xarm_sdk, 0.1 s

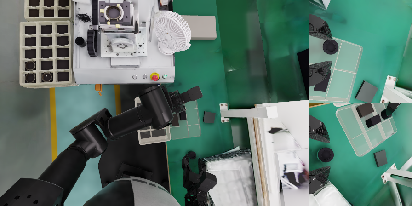R 179 -217 53, 61 -5 -79, -9 -100 0, 54. L 423 -74 51, 28 -37 -89, -78 -63 1, 46. Camera 279 79 884, 11 -4 -99, 31 -95 7
right.set_servo_cartesian([178.9, -217.2, 53.3, -179.9, -37.7, -4.9])
right.set_gripper_position(498)
left.set_servo_cartesian([423.1, -74.0, 51.1, 179.1, -27.7, -50.5])
left.set_gripper_position(427)

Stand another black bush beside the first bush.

right.set_servo_cartesian([179.1, -217.1, 53.3, -180.0, -37.6, -4.9])
right.set_gripper_position(499)
left.set_servo_cartesian([421.3, -46.2, 92.6, 179.9, -27.6, -49.5])
left.set_gripper_position(439)
